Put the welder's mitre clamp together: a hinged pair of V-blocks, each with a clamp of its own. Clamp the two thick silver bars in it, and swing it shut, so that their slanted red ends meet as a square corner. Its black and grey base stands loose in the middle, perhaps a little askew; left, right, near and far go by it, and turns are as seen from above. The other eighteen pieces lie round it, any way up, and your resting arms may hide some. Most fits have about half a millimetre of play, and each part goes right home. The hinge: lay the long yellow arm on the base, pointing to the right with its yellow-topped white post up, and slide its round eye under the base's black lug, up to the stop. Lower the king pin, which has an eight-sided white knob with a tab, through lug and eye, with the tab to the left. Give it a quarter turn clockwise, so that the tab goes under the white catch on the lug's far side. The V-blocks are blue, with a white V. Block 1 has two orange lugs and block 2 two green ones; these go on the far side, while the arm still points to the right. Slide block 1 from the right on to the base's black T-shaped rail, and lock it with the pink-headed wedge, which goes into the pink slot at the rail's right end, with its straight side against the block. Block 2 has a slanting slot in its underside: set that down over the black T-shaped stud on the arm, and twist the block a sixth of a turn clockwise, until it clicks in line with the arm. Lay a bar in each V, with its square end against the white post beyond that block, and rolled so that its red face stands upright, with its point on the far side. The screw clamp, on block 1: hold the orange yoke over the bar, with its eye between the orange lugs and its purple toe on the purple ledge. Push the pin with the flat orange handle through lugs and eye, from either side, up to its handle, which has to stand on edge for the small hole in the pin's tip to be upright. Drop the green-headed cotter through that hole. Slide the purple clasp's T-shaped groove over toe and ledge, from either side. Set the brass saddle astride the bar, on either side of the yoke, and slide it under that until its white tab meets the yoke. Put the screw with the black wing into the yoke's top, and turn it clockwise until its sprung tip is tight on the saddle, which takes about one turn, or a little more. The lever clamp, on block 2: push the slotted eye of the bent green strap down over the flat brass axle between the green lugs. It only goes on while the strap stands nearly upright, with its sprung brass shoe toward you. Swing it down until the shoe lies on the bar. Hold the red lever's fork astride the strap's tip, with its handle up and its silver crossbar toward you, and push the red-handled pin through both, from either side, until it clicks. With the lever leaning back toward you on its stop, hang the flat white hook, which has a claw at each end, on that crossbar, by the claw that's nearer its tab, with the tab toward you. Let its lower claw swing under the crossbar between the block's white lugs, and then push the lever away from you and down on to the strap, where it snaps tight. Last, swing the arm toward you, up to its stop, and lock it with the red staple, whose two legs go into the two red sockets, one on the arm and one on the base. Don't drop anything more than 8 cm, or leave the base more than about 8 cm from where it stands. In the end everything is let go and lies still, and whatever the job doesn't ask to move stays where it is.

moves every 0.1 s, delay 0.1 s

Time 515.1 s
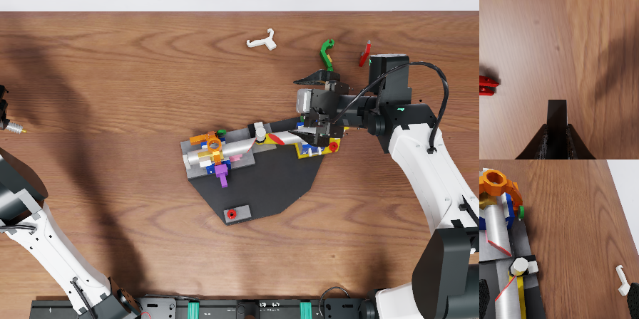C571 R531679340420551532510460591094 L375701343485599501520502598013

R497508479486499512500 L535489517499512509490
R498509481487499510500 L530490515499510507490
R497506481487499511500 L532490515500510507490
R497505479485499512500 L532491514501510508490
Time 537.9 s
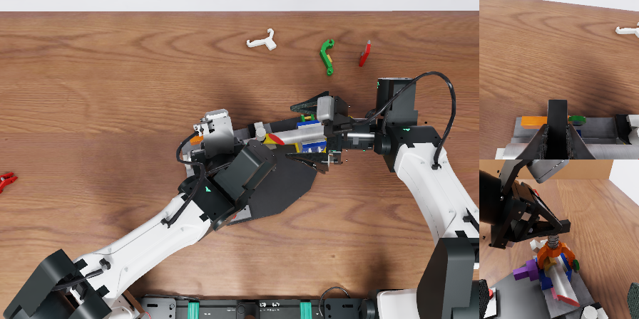C571 R527673325404525513513498599094 L491687330480553582597502523013

R501509494494500502500 L500500500
R501509494494499502500 L500501501
R501509494494499502500 L500502501
R501509494494500502500 L500502500
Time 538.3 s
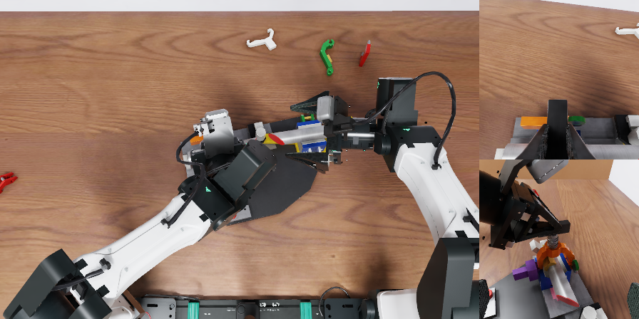C571 R527674324404525513513499599094 L491687330480553582597502523013

R501508495495500502500 L500503500
R501509494495500502500 L500503500
R501510493494499502500 L500503500
R501510493493499502500 L500503500
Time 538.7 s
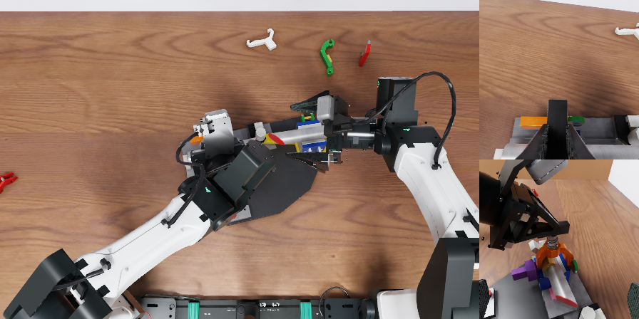C571 R527673325404525514513497599094 L491687330480553582597502523013

R501510493493499502500 L500503500
R501509495495500502500 L500502500
R501508495495500502500 L500502500
R501509494495500502500 L500502500
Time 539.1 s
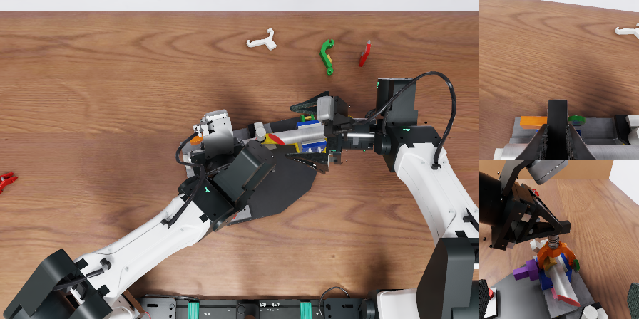C571 R527673325404525514513497599094 L491687330480553582597502523013

R501510493493499502500 L500502500
R501510493493499502500 L500502500
R501509493494500502500 L500502500
R501508495495500502500
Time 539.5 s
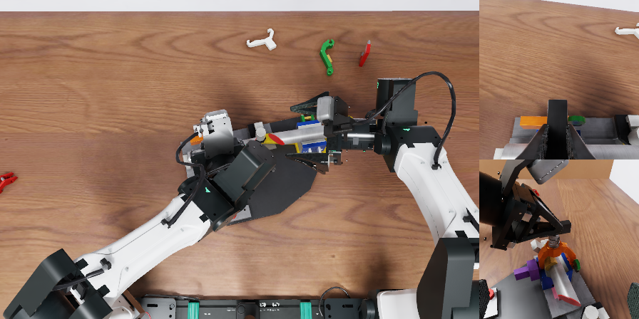C571 R527673325404525513513498599094 L491687330480553582597502523013

R501509494494500502500 L500502500
R501510493494499502500 L500502500
R501510493494499502500
R501509493494500502500
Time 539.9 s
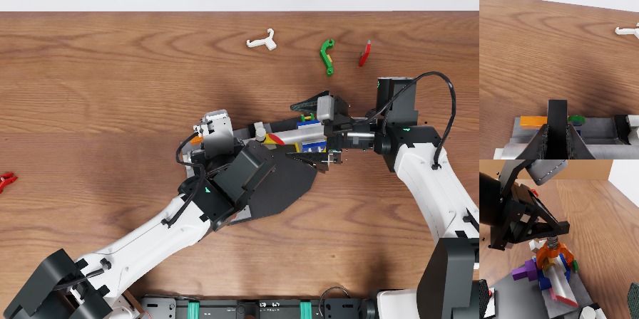C571 R527673325404525514513498599094 L491687330480553582597502523013

R501509494494500502500
R501509494494500502500
R501510493493499502500
R501510493493499502500
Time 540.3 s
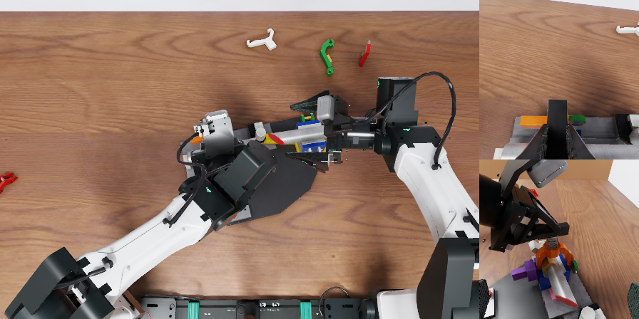C571 R527673325404525514513497599094 L491688330479553582597502523013

R501509494494499502500
R501509495495500502500
R501509495495500502500
R501509494495500502500
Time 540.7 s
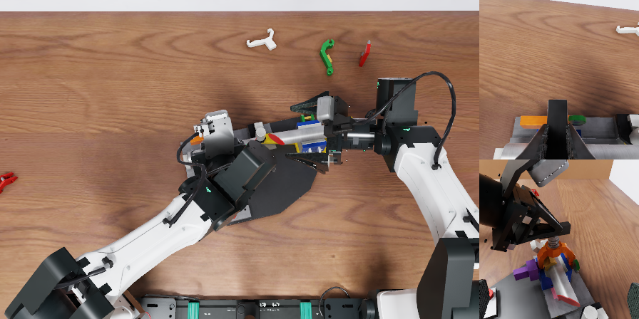C571 R527673325404525514513497599094 L491688330479553582597502523013

R501510493493499502500
R501510493493499502500
R501510493494500502500
R501508495495500502500
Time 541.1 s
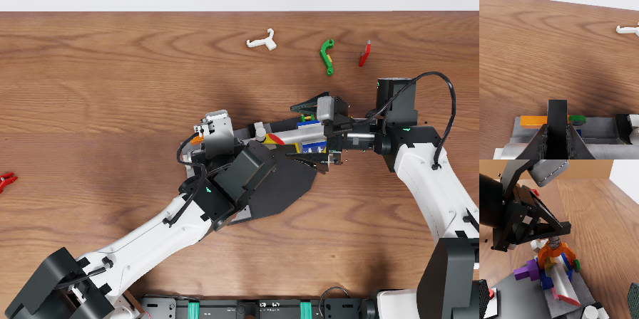C571 R527673325404525514513498599094 L491688330479553582597502523013

R501509494494499502500
R501510493493499502500
R501509494494499502500
R501508495495500502500
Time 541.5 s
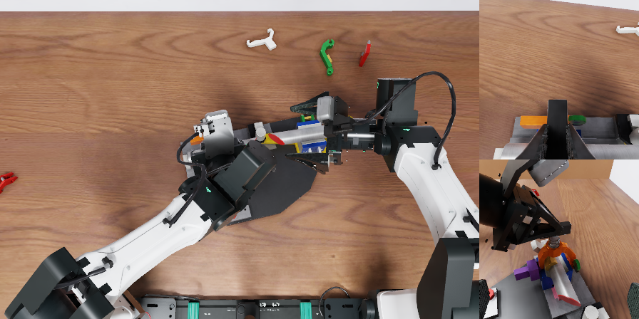C571 R527674324404525513513499599094 L491688330479553582597502523013

R501508495495500502500
R501509495495500502500 L500503500
R501509494494499502500 L500506499
R501510493494499502500 L500508499499501500490
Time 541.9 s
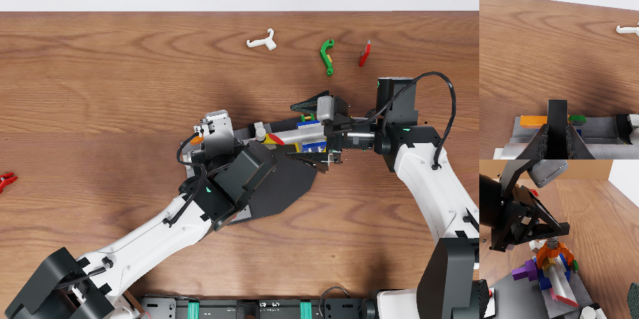C571 R527673325404525514513497599094 L491688330480553582597502523013

R501509494494500502500 L500509499
R501509495495500502500 L500508499
R501509494494500502500 L500508499
R501510493493499502500 L501507499
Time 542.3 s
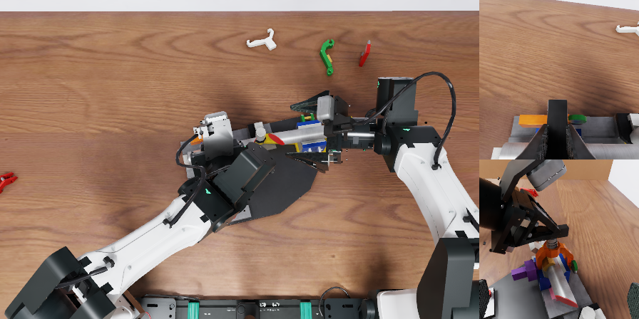C571 R527673325404525514513497599094 L491689330480553583597501523013

R501510493493499502500 L501507499
R501509494494500502500 L501507499
R501509495495500502500 L501506499
R501509494495500502500 L501507499
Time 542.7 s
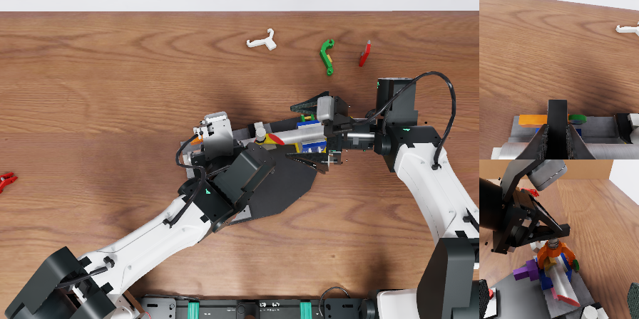C571 R527673325404525514513497599094 L491689330480553583597501523013

R501510493493499502500 L501507499
R501510493493499502500 L501507499
R501510494494499502500 L500507499
R501509495495500502500 L501507499
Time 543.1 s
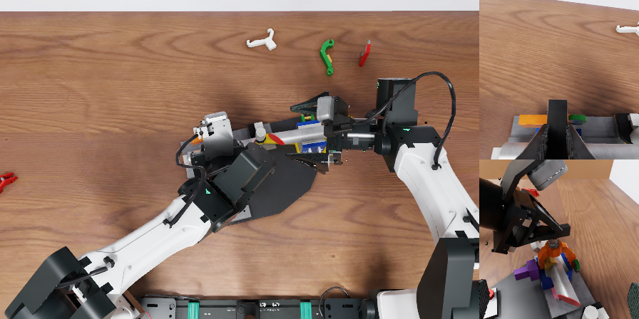C571 R527674324404525513513499599094 L491689330480553583597501523013

R501509495495500502500 L501506499
R501509494494500502500 L501505499
R501510493493499502500 L500505499
R501510493493499502500 L500505499
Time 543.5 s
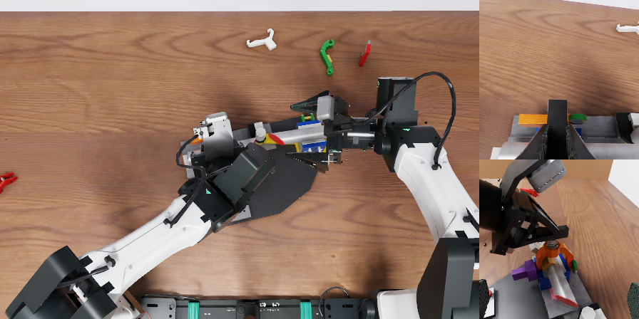C571 R527673325404525514513498599094 L491689330480553582597501523013

R501509494494500502500 L501505499
R501508495495500502500 L501505499
R501509495495500502500 L500505499
R501510493494499502500 L501505499
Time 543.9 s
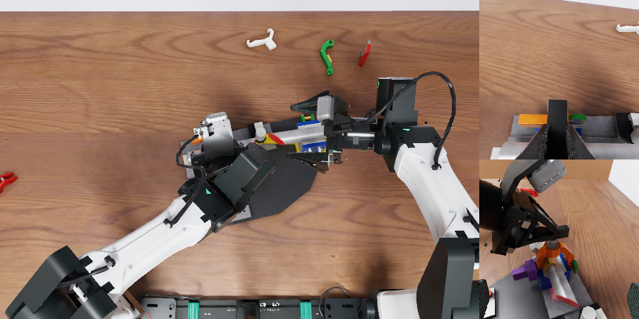C571 R527673325404525514513497599094 L491689330480553582597501523013

R501510493493499502500 L501505499
R501510493494499502500 L501505499
R501509495495500502500 L501505499
R501509495495500502500 L501505499
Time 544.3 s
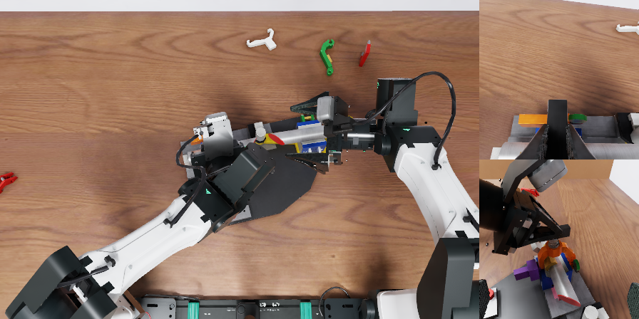C571 R527673325404525513513498599094 L491690330480553582597501523013

R501509494494500502500 L500504499
R501510493493499502500 L500503499
R501510493493499502500 L500503499
R501509494494500502500 L500503499
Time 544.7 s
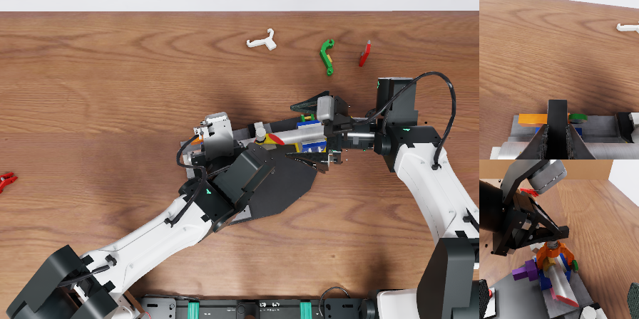C571 R527674324404525513513499599094 L491690330480553582597502523013

R501508495495500502500 L500503499
R501509494495500502500 L500503499
R501510493494499502500 L500503499
R501510493493499502500 L500503499
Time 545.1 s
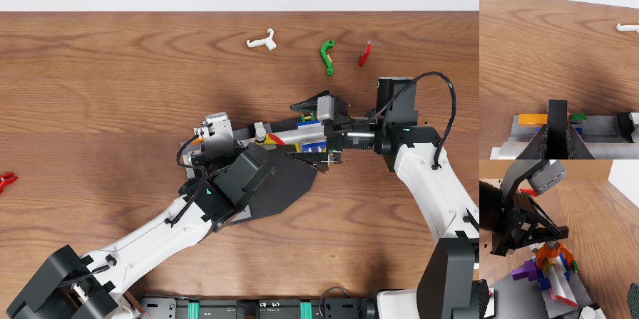C571 R527673325404525514513497599094 L491690330480553582597502523013

R501510493493500502500 L500503499
R501509495495500502500 L500502499
R501509494495499502500 L500502499
R501510493493499502500 L500502499
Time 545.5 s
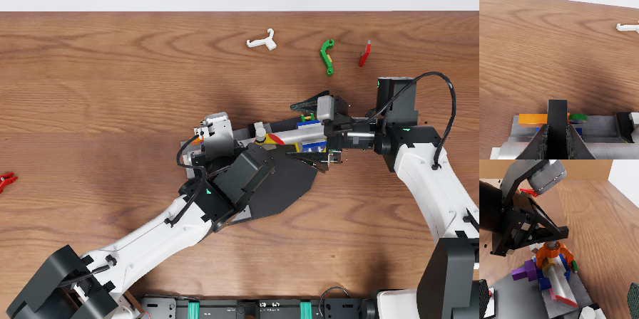C571 R527673325404525514513497599094 L491690330480553582597502523013

R501510493494499502500 L500502499
R501509495495500502500 L500502499
R501509495495500502500 L500502499
R501509494494500502500 L500502499
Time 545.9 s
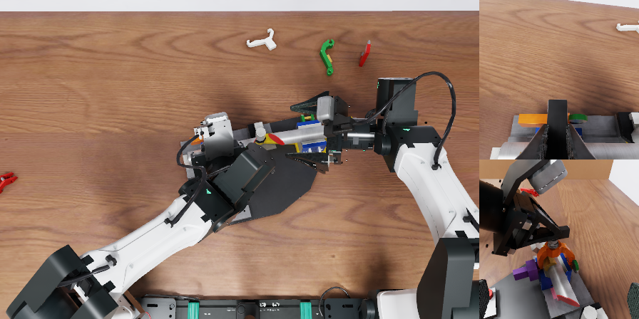C571 R527673325404525514513497599094 L491690330480553582597502523013

R501510493493499502500 L500502499
R501510493493499502500 L500502499
R501509494494499502500 L499502499
R501508495495500502500 L499502499
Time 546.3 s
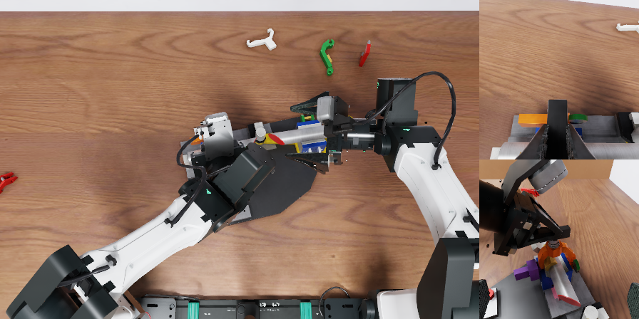C571 R527674324404525513513499599094 L491690330480553582597502523013

R501508495495500502500 L499502500
R501509495495500502500 L499502499499500501532
R501509494494500502500 L500502499499500501532
R501510493493499502500 L500499501500499500522
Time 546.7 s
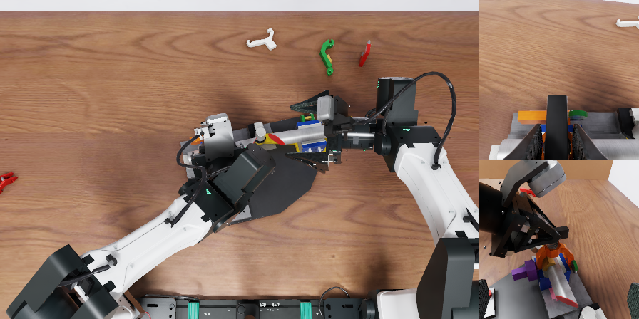C571 R527673325404525514513497599094 L491694328480557580598505521043

R501510493493499502500 L501488505504498498500
R501509494494499502500 L501485506505498498500
R501508495495500502500 L501484506506498498500
R499512498496499500500 L502479499506498498500
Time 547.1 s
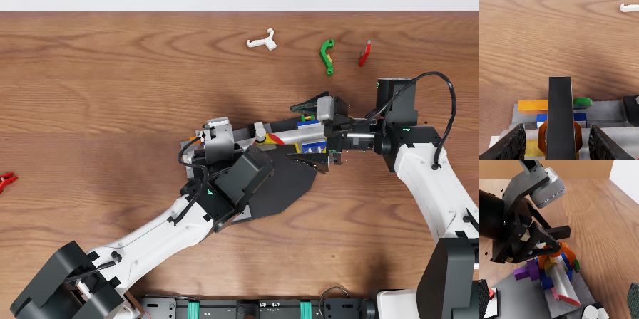C571 R527673324404525513513498599094 L491695328481558579598505520043

R496517501496498497500 L503475493506498498500
R492522505496498494500 L505465485507497497500
R489527511499497491500 L509453480510497495500
R485535513499496487500 L506441491507501496500
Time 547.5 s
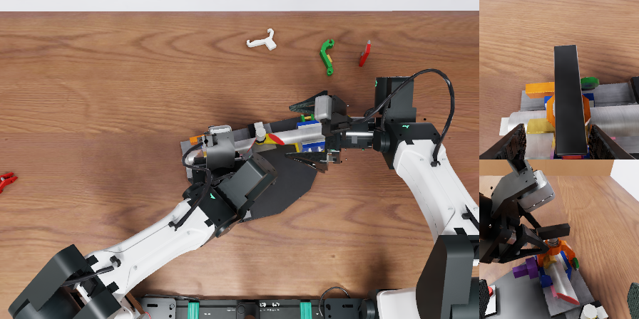C571 R526675326405529512512497599094 L490696320479562576598513517043

R484540514500495485500 L503433505504505497500
R482546514502493482490 L496434512501510498500
R482550513502491479490 L489441512497514500500
R482553511503489478480 L481450506495517503500
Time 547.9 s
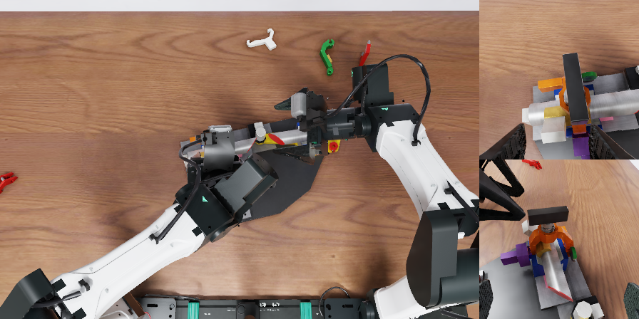C571 R520684330410544506504495600085 L488685319482567572598517508043

R484553509505487478485 L480454501494520503500
R487549506504488480480 L479458495495523503500
R490545503504488483486 L479460492497525501500
R493540501502490486486 L480465488499527501500
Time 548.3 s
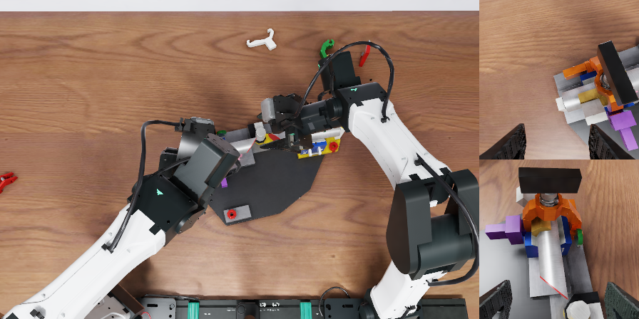C571 R514694332420560498489489599057 L478680316491577563597522487043

R495536499501491488493 L481472483499528501500
R497532497499493490500 L484483479500529502500
R497530496498494491500 L486491477501530503500
R498525496497496494500 L491495479504531502500
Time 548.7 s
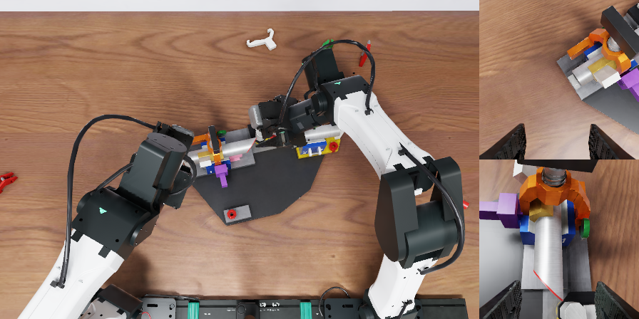C571 R513699333427568495481486597050 L470678308506581558590521462043

R499522496496497496500 L495496481507531502500
R500520495495498497500 L501498485510531501496
R500519495495499498500 L504498490512531501500
R500519495494499498500 L507498497515530501500
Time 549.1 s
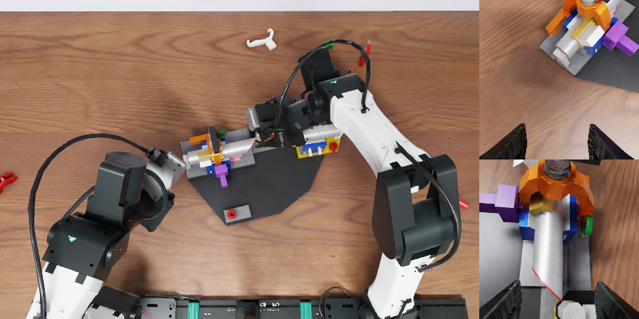C571 R513700334428569495479485596050 L467683301521581554576522439040

R500519494493499498500 L509499501517529502500
R500519494494499498500 L511499506519528502500
R499519495494499498500 L512499509520527502500
R500519494494499498500 L513500514521525503500
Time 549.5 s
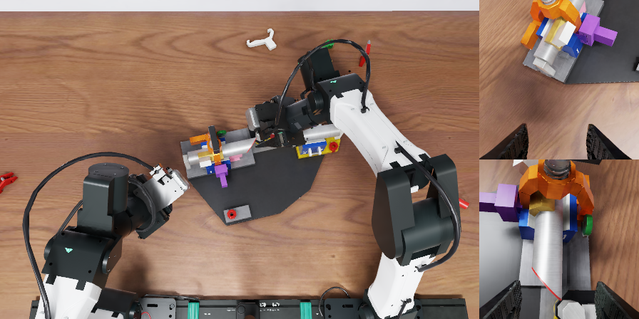C571 R513700334428570495479485596050 L469689302536575556557530424040

R500519494494499498500 L514501516522524504500
R499519494494499498500 L515502518522523504500
R499519494494500498500 L514504519521522505500
R499519493493500498500 L510499514515515504500
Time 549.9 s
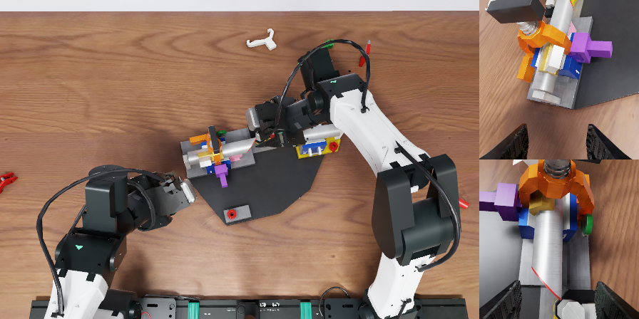C571 R513700334429570495478484596050 L474694307548565559537546420040

R500519493493499498500 L509497513514512503500
R500519493493499499500 L509493515515510502500
R499518494494499499500 L509494515514509502500
R499518494494500499500 L509494512512508502500
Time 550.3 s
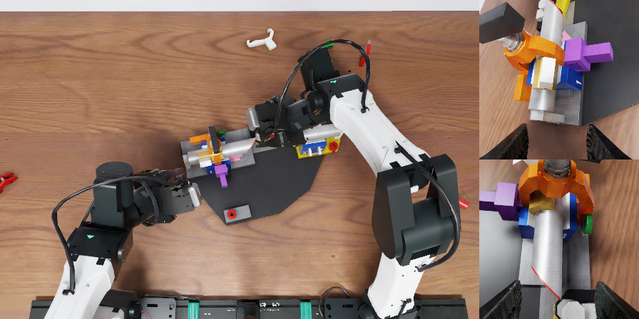C571 R513700334429570495478484596050 L477698309553561559526554420040

R499519493493500499500 L508492512512507502500
R500519493493500498500 L508491511511506501500
R499519493493499499500 L508490510510505501500
R499519493493499499500 L508489510509505501500
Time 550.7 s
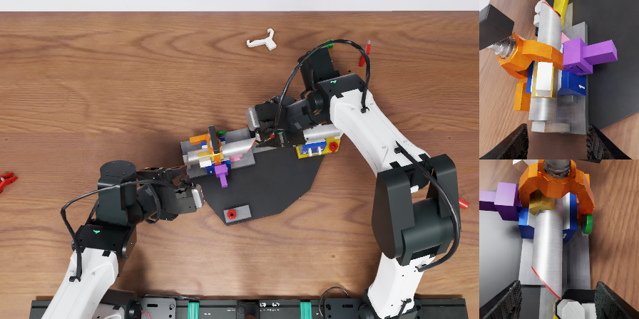C571 R513700334429570495478484596050 L478701311556559559521559422040

R499518493493499499500 L509489510510505501500
R499519493493500499500 L508489510510504501500
R499519493493500499500 L506488508508503500500
R499519493493500499500 L504486507507502500500
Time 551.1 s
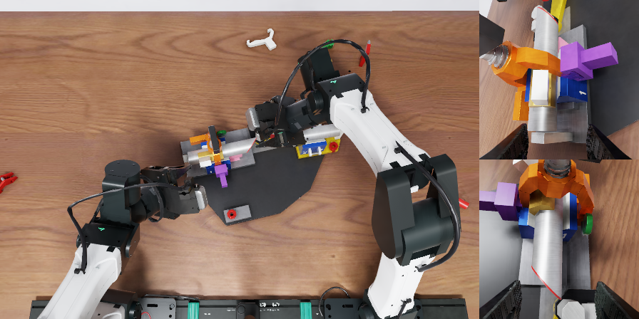C571 R513700334429570495478484596050 L480702312557557559517561423040

R499519493493499499500 L504484507507501500500
R500519493493499499500 L503484508507501500500
R499518493493499499500 L503484508507500499500
R499518493493500499500 L502484508507500499500
R499518494493500499500 L502484508506500499500
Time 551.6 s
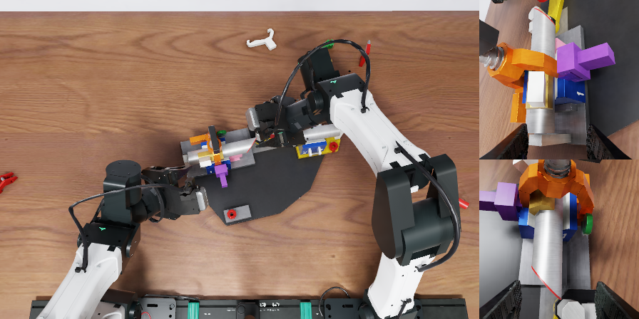C571 R513700334429570495478484596050 L480702312558557558517562423040

R499519493493500499500 L502483508506500499500
R499519493493499499500 L502483508506500499500
R499519493493499499500 L502483509506500499500
R499519493493499499500 L502483509506500500500
R499519493493500499500 L502483509506500500500
R499519493493500499500 L502483509507500500500
R500519493493500499500 L502483509507500499500
R500519493493499499500 L502483509507500499500
R499519493493499499500 L502483509506500500500
R499518493493499499500 L502483509506500500500
R499518493493500499500 L502483509507500500500
R499518493493500499500 L502483509507500499500
R499519493493500499500 L502483509506500499500
R499519493493499499500 L502483509506500500500
R500519493493499499500 L502483509506500500500
R499518493493499499500 L502483509507500500500
R499519493493500499500 L502483509507500499500
R499518493493500499500 L502483509506500499500
R500513495495500499500 L502483509506499500500
R500507497497500500500 L503483510506499500500
R500507497 L503484511506499500500
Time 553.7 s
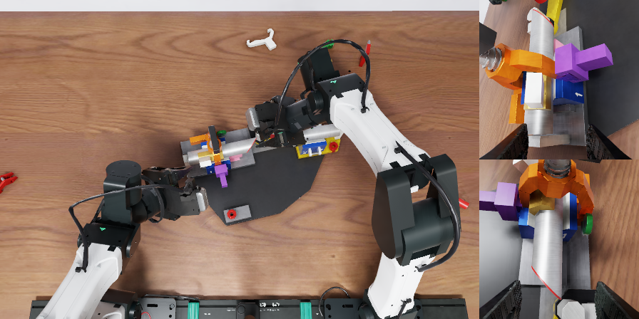C571 R513700334429570495478484596050 L481702312558557558516561423040

R500507497 L503484512506499500500
R500508497 L503484512506499499500
R500508497 L503482513507499499500
R500507497 L504481514507499499500
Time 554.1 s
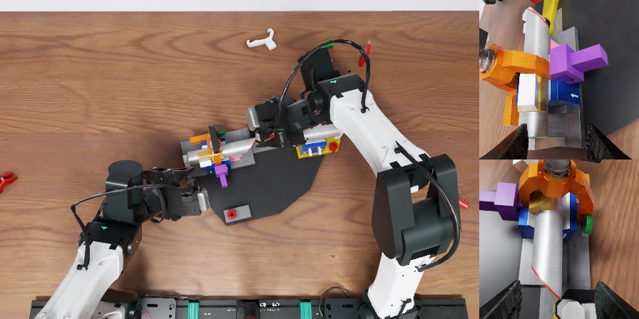C571 R513700334429570495478484596050 L481703312558558557515561422040

R500507497 L504481513507499499500
R500508497 L505481514507498499500
R500507497 L504480515507498499500
R500507497497500499500 L503481514506498499500
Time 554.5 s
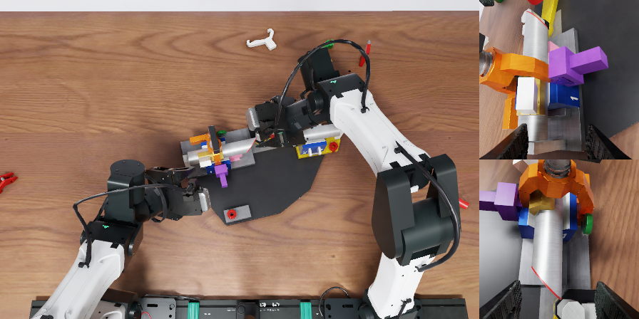C571 R513700334429570495478484596050 L482704312559558556515560422040

R500508497497500499500 L502480514507497499500
R500508497 L502478515507497499500
R500507497497500500500 L502478514507498499500
R500507497497500500500 L501478514508498499500
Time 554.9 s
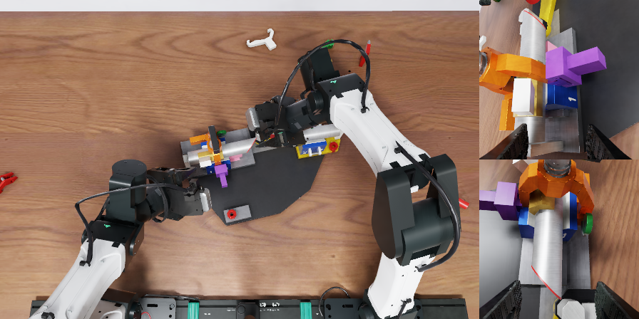C571 R513700334429570495478484596050 L482704312559559556515560421040

R500507497497500500500 L501478515508498499500
R500507497497500500500 L501478514508498499500
R500507497497500500500 L502478514507498499500
R498511495498500500500 L501478514507498499500
R496515493499499500500 L501478514508498499500
R495519489499499500500 L503479516508498499500
R495522484498499500500 L505481518508498499500
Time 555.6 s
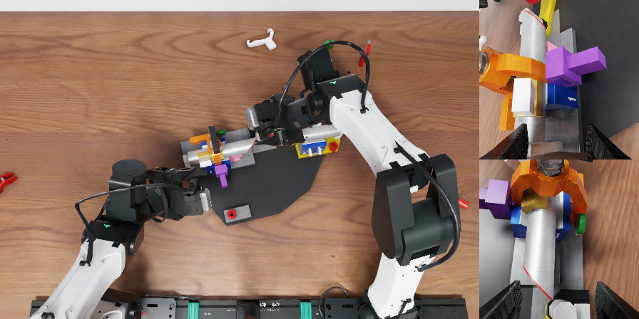C571 R512701335428569498478480595050 L482704312559558556515560422040

R493521485497500499500 L506483519507498499500
R492517487496501499500 L506484518506497499500
R490515489495501499500 L506482519507497499500
R492516489495501499500 L506481520508497499500
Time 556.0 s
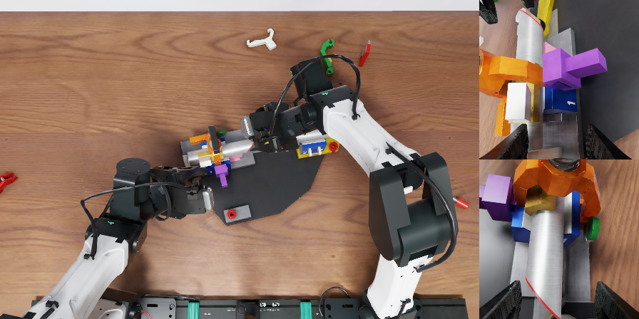C571 R509705334427568498477478595050 L484706313559559555514560421040

R495516490495501498500 L505480519508497499500
R497518490494502498500 L506480518507498498500
R496520490494502497500 L506479518507498498500
R496522490493501497500 L507479518507498498500
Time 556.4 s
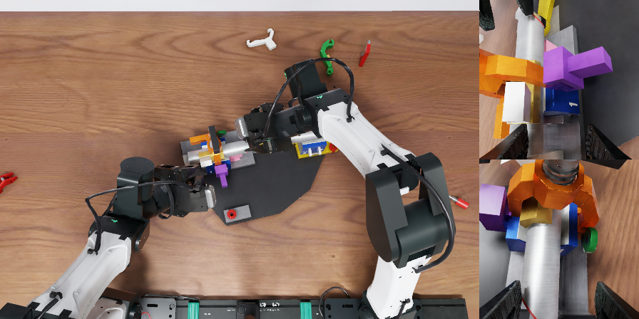C571 R506705334427568499478476595050 L484708314558560556514560421040

R497521489493501497500 L507477518508498498500
R498522491493501497500 L508477520508499498500
R498524491493501497500 L509478521508499497500
R499524491493501497500 L508477520509499497500
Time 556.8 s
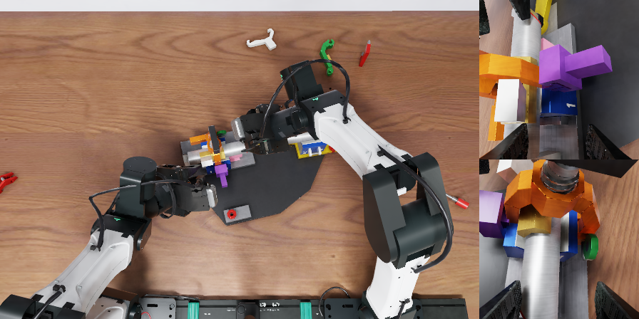C571 R505706333427568499477477595050 L484709314557560555514559421040

R500522491494501497500 L508474519509499497500
R501521491494501497500 L507473517508499498500
R501521490494501497500 L506474517508499498500
R501521490494501497500 L506473518508499498500
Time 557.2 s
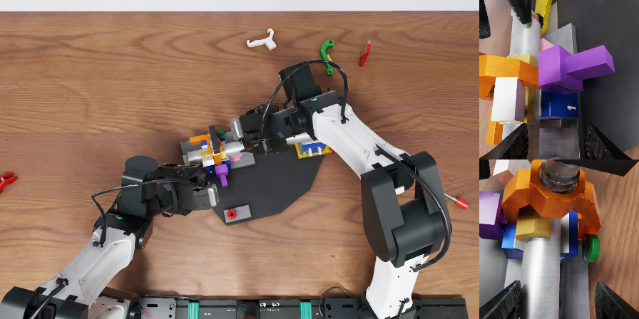C571 R504706333427568499478477595050 L485709315557560556514560421040

R501521490494501497500 L506473517508499497500
R501520490494500497500 L506473517508499497500
R501520490495500497500 L506474517508499497500
R501520491495500497500 L506473517508499497500
